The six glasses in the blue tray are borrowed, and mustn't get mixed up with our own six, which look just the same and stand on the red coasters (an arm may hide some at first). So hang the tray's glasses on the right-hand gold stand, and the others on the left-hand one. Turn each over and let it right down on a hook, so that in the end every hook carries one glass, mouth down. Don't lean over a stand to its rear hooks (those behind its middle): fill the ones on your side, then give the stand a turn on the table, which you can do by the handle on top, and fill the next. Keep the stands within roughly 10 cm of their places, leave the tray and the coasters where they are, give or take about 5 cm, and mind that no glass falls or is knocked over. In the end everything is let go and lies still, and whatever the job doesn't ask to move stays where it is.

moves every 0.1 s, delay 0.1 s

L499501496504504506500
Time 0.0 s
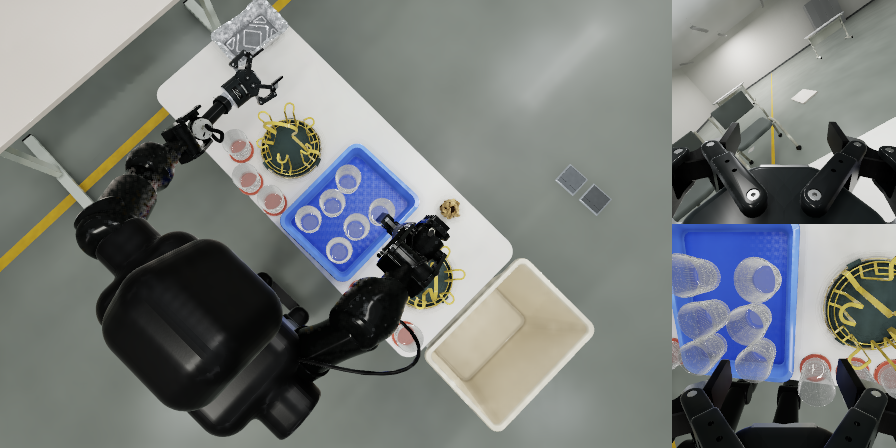C583 R540778276494599514427486567088e513673234 L457796405574503567446445563088e397736309

L497502492508509511500
L494502492510510513500
L492503492510509513500
L493502491509509513500
L493502490509510513500
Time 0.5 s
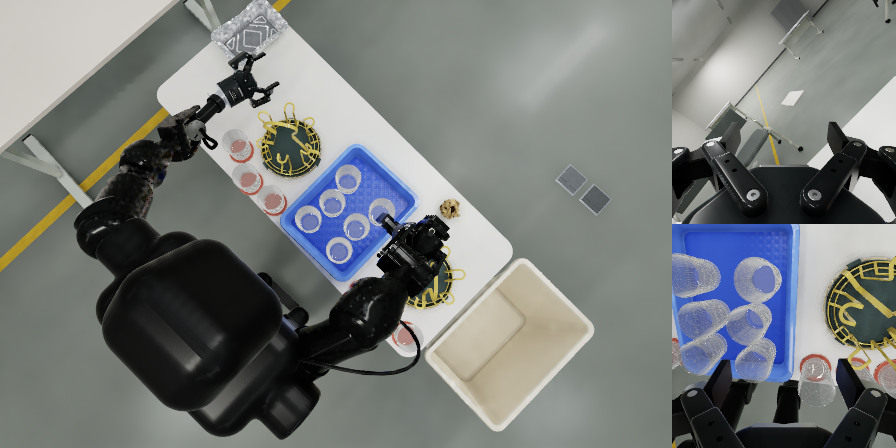C583 R540778276494599514427486567088e513673234 L457797401583510555469427560088e393735311

L492501490510510513500
L492502490510509513500
L492502489510510513500
L492502489510510513500
L491501489510509513500
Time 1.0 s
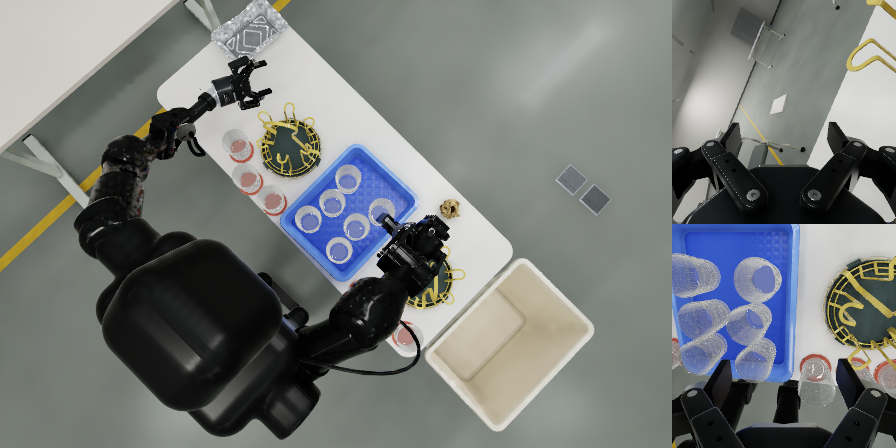C583 R540778276494599514427486567088e513673234 L454798394588522542499413549088e385731312

L492501487510510513500
L491501486510510513500
L490501487510510513500
L490502485510510513500e482491497
L490501485510510513500e482492495
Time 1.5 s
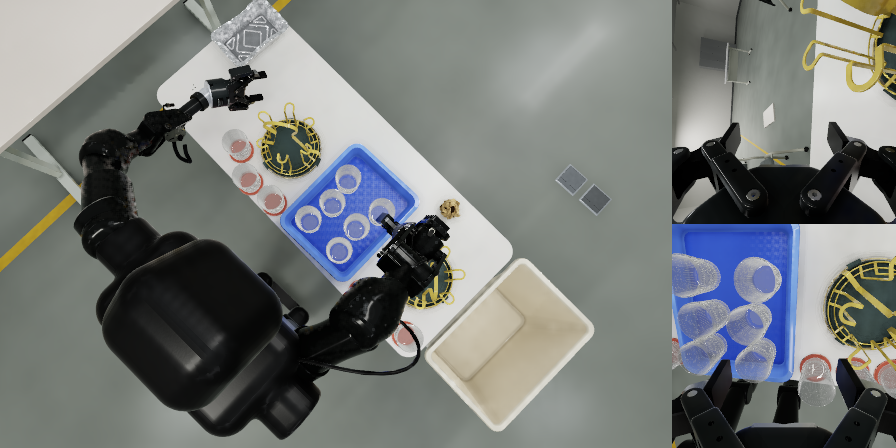C583 R540778276494599514427486567088e513673234 L451799387588537531528409529088e377725313

L489504482509510513500
L488504482510510513500
L488503482510510513500
L488503481510510512500
L488503480510511512500
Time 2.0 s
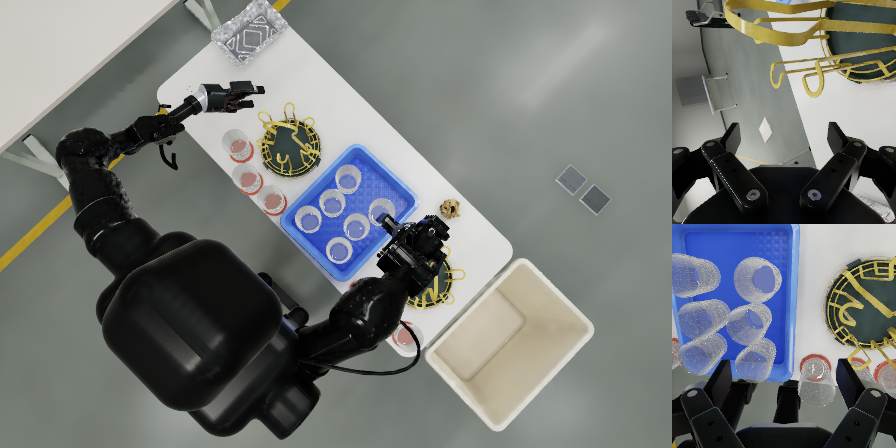C583 R540778276494599514427486567088e513673234 L447800378583551523552415504088e369719312

L488503479510511513500
L487502479510511513500
L487502478510511512500e487487496
L486503477511511511500e487488495
L485506474510511511500
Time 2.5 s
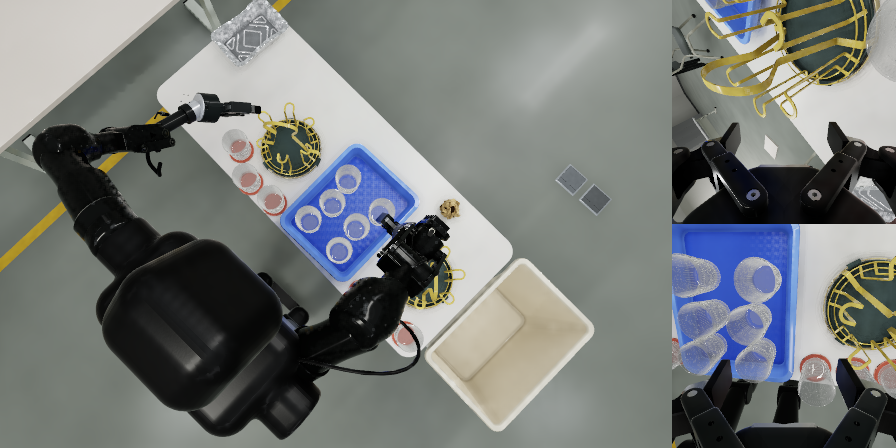C583 R540778276494599514427486567088e513673234 L442801367574565519567430476088e363712312

L485506473510511512500
L486504474510511511500
L485505471510511511500
L485505471511512511500
L486506469510512510500
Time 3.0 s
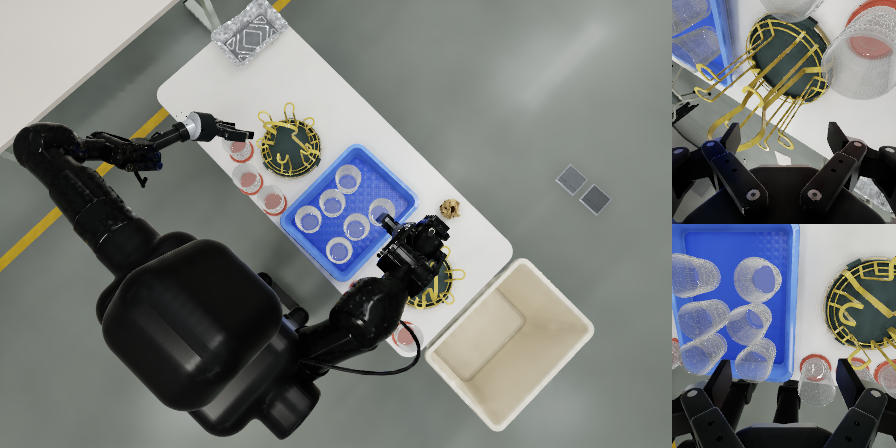C583 R540778276494599514427486567088e513673234 L436803353564575518571452449088e359705311

L486507470510512509500
L486509468510512509500
L487511468510512509500
L489513469510513508500
L492513473509512507500
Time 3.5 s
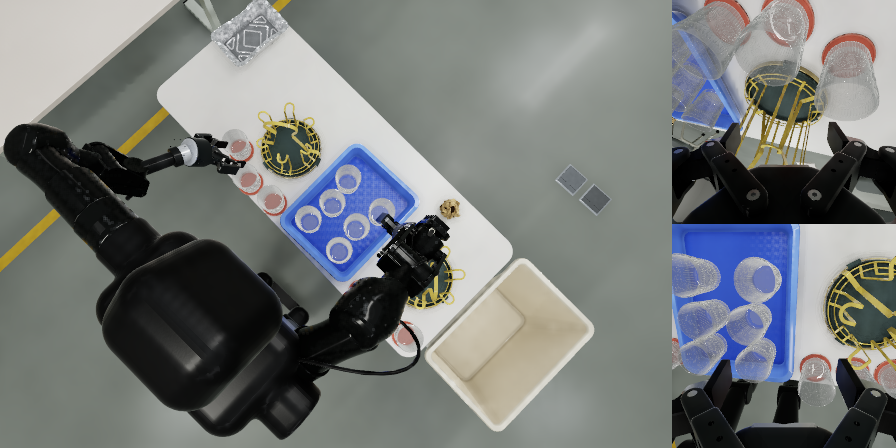C583 R540778276494599514427486567088e513673234 L430808337555581520562476425088e357703310

L495509482505507505500
L498508486504506504500
L498510486505508504500
L499511486505507504500
L499508491504505503500
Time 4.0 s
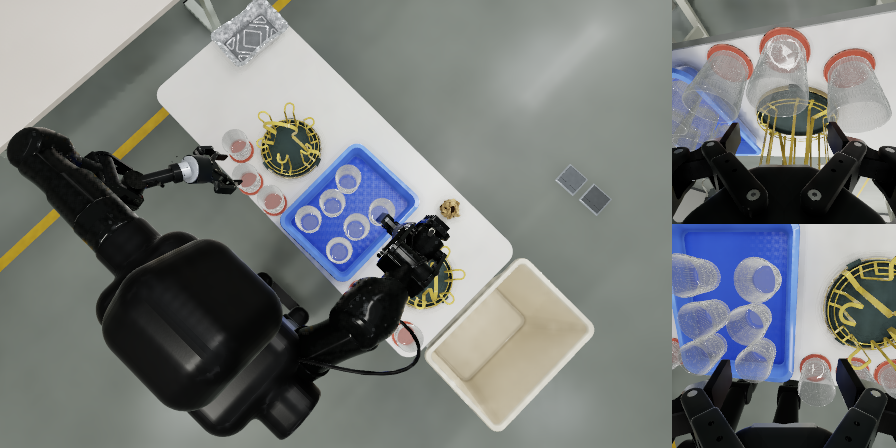C583 R540778276494599514427486567088e513673234 L427813328550584521551491414088e357705308

L501507494503504502500
L502508498502503502500
L503508499502503501500
L503507499502503501500
L503508498502503502500
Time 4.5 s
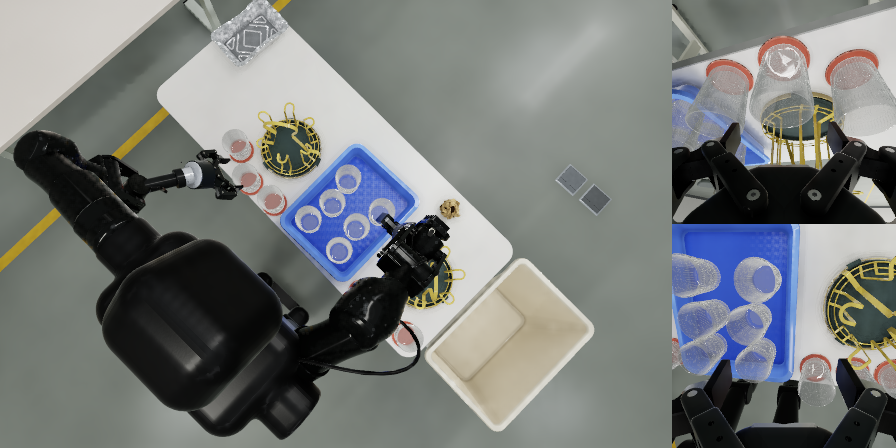C583 R540778276494599514427486567088e513673234 L428816326549584522545497411088e358708308

L503507499502503502500
L502504499
hold
hold
hold
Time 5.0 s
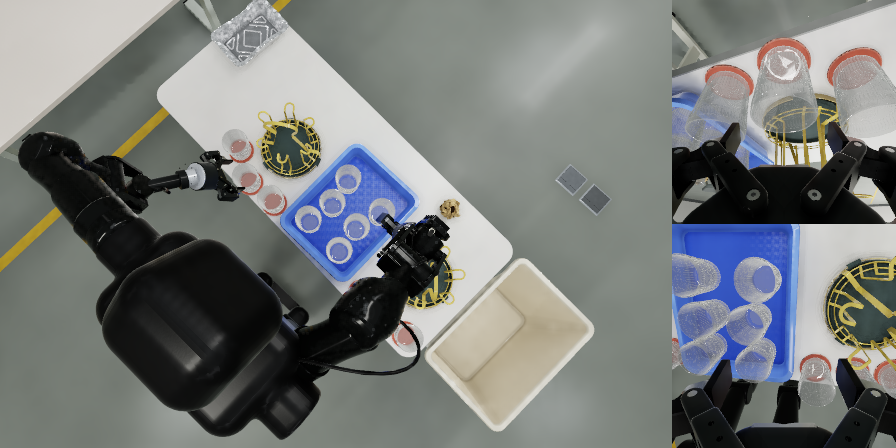C583 R540778276494599514427486567088e514674234 L429818326548585522542500409088e359710308

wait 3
R497502502501501501500e501501500
R487507508503502504500e504505499
R474514517505504509500e509511498
R462519524507507514500e513517497
R453519528509511517500e516522495
R447516530509514520500e517525492
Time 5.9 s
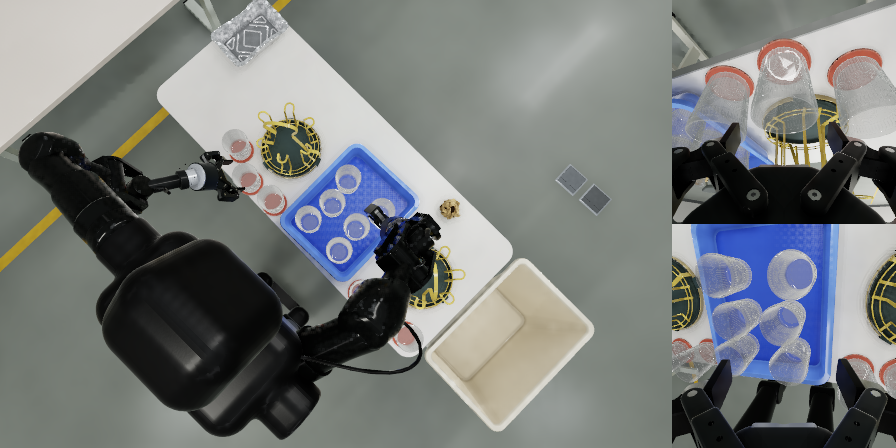C583 R525785286479594526439466572088e518680232 L429818326548585522542500409088e359710308

R443511531508516523500e518529490
R443505531507519526500e518532488
R445497529505521528500e517534486
R451490526502522529500e515534483
R457483523500522530500e513534481
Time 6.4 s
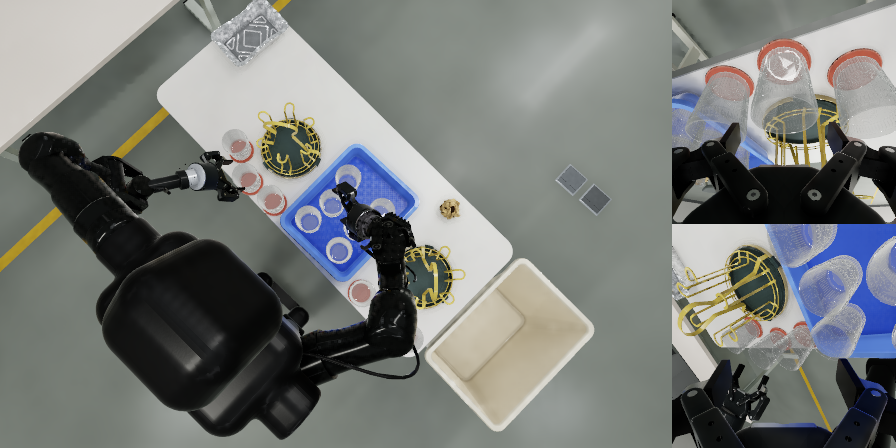C583 R499786301455576547484442580088e526694227 L429818326548585522542500409088e359710308

R464478518498521531500e511533480
R471474513496519530500e508531479
R478472510496516528500e506528479
R484471507497513527500e504525480
R490473504496511524500e502521482
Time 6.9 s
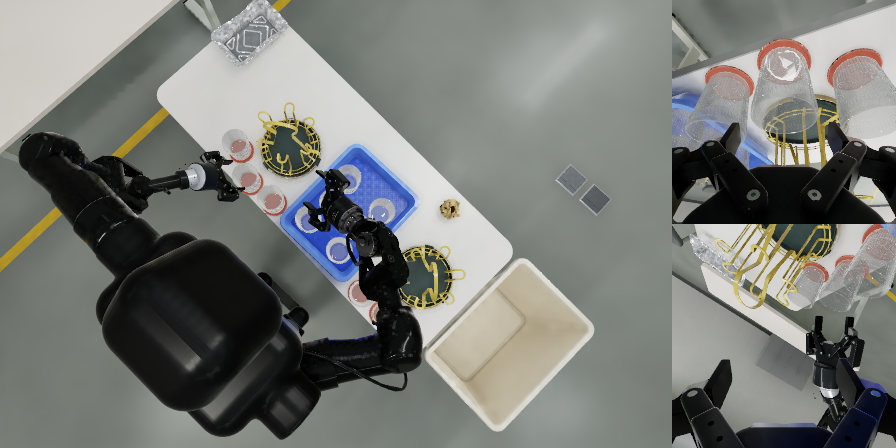C583 R483773309439550562542454578088e530709218 L429818326548585522542500409088e359710308

R494476502497508519500e501516485
R496481501498505514500e500511489
R499489500499503508500e500507493
R500496500e500503496
hold
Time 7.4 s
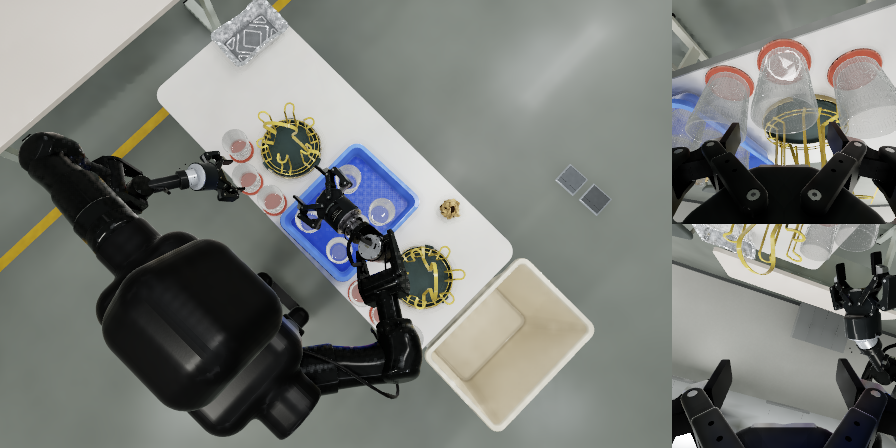C583 R480763310435536567560470574088e531716212 L429818326548585522542500409088e359711308

hold
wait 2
L504507502
L508514504
L508509502
L508508502
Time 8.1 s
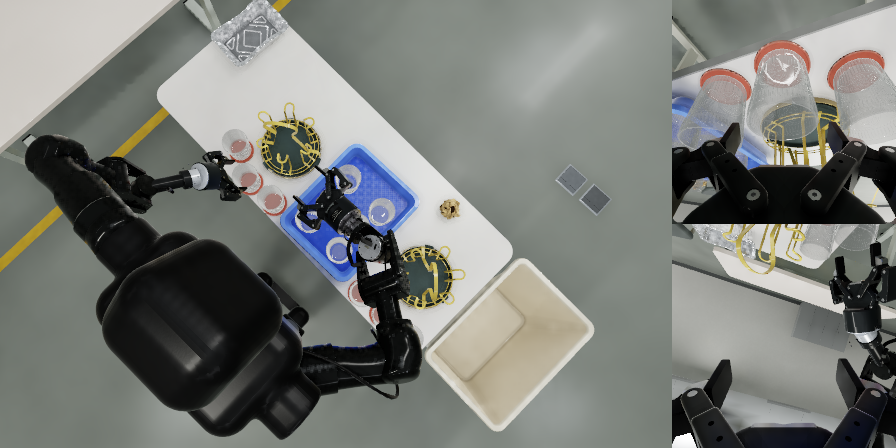C583 R480763310435536567560471574088e531716211 L430822327547585522542501409088e360713307

L507510503
L508510502
L506505501
L505504501
L504505502
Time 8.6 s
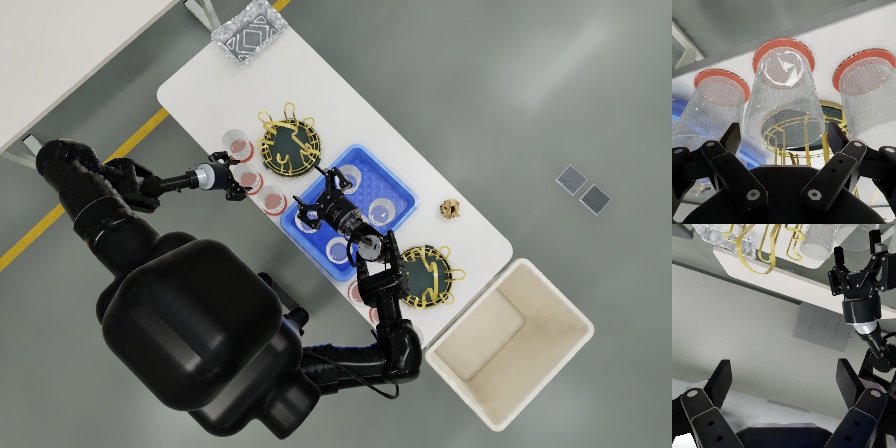C583 R480763310435536567560471574088e531716211 L433826328548585522542501409088e362718307

L505506502
L505506501
L505506501
L504504501
L503501501
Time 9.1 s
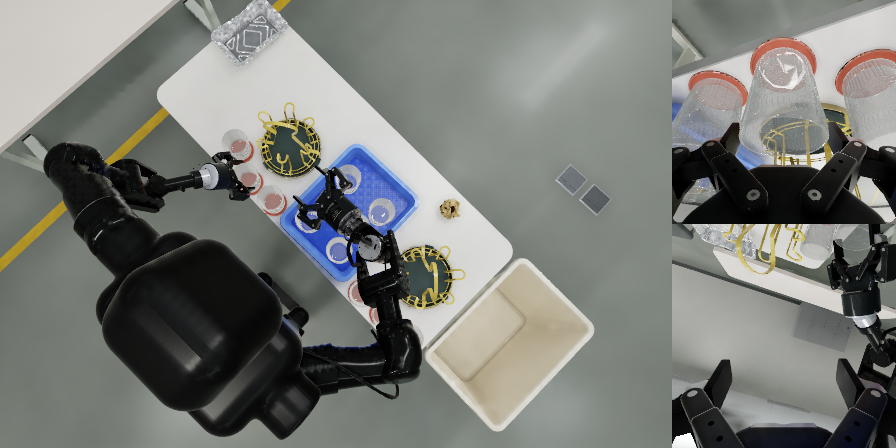C583 R480763310435536567560471574088e531716211 L434829329548585522542501409088e364720306

hold
hold
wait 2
L500500500500500499472
L500500500500500500472
L500500500500500500482
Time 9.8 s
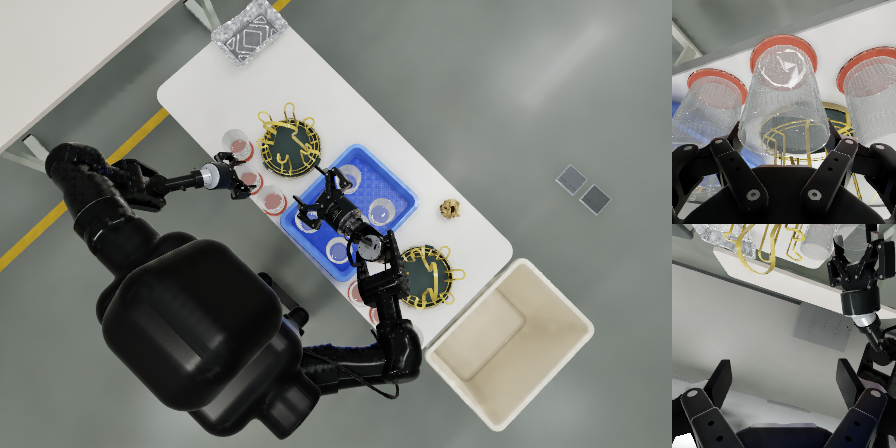C583 R480763310435536567560471574088e531716211 L435829329548585522542500409079e364721306

L499500499500500500482
L499500500500500500482
L499490500
L500479500
L499468502501501499490
L499463503502503498490
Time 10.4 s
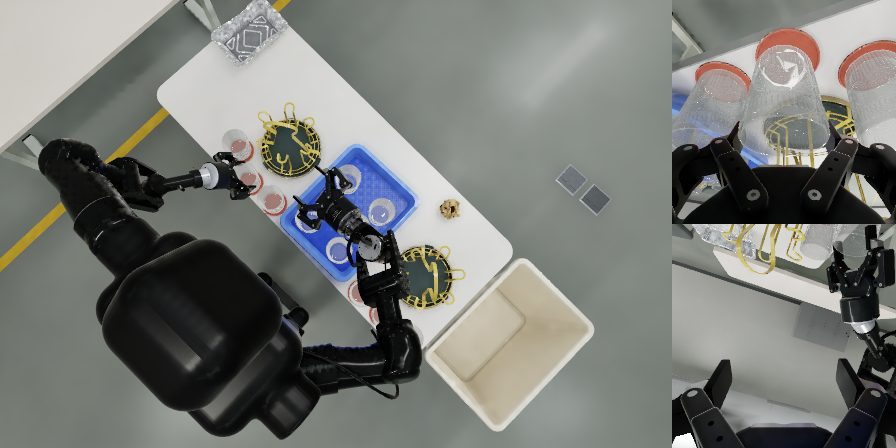C583 R480763310435536567560471574088e531716211 L436824328549585521541499409079e362717308

L501462501503509496490
L505462499505515494490
L510462496505517493490
L515461494505516492490
L521459493505516492490
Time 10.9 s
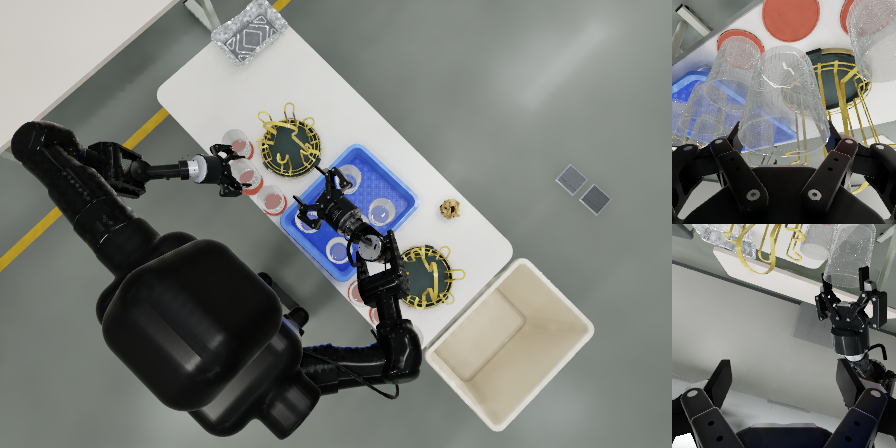C583 R480763310435536567560471574088e531716211 L439805325560578514521502402079e359703312

L525459492505516492490
L529458493505517491490
L532458493505517491490
L534457495505517492490
L536456496504517491490
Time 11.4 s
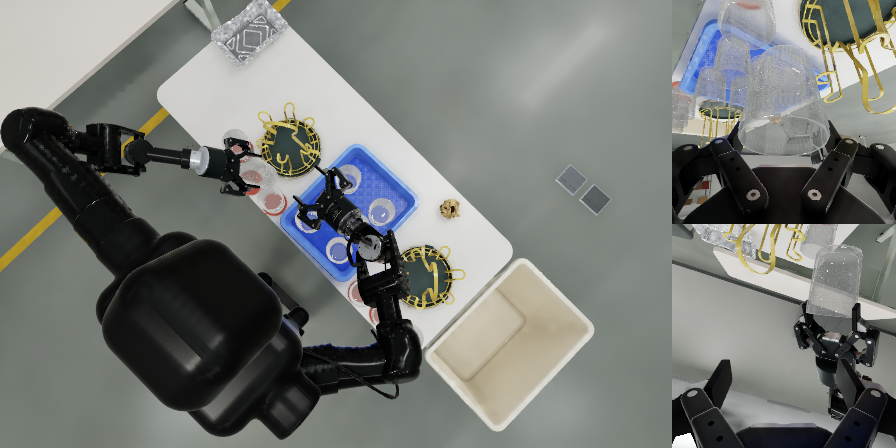C583 R480763310435536567560471574088e531716211 L453785320573568499491508401079e360696315

L536458498504516491490
L537461499504516491490
L535466497504517491490
L533469495504517490490
L530475488503512492490
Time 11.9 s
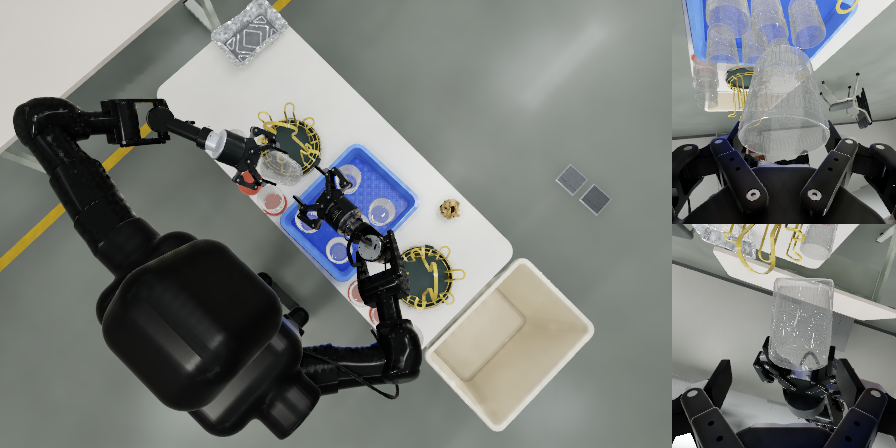C583 R480763310435536567560471574088e531716211 L469767317578558479463516409079e366696320

L527481484501507494490
L517488486500505497490e511498508
L513490489500503498490e509493507
L515487492
L513489492
